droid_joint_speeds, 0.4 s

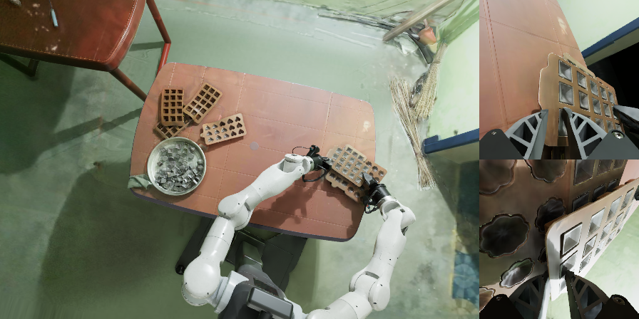R joints -40 -48 48 -45 -82 -49 -6, 634 -326 61, 63 47 -62, 17 69 70, 15. L joints 34 -90 -36 -41 -94 32 11, 631 -132 61, 51 -67 -55, -15 -69 70, 15. Camera 294 185 1318, 14 6 -99, 39 -92 0

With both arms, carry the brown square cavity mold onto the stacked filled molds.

[-0.01, 0.04, 0.01, -0.05, 0.03, -0.01, 0.01, 0.65, 0.00, 0.05, -0.02, -0.07, -0.02, 0.03, 0.03, 0.65]
